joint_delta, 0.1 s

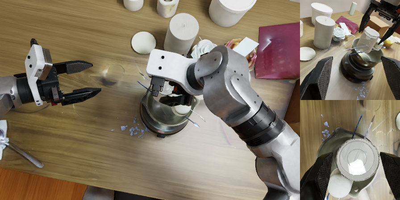R joints -96 -36 62 16 30 57 68, 321 2 176, 1 43 -90, 100 -4 -1, 59. L joints -19 68 4 -3 -68 35 -53, 300 151 208, 46 -86 -21, -80 -51 32, 62. Camera 155 35 705, 24 -1 -97, 19 -98 6

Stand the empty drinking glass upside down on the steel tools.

R463450503492501494560502 L500500500500500500500501
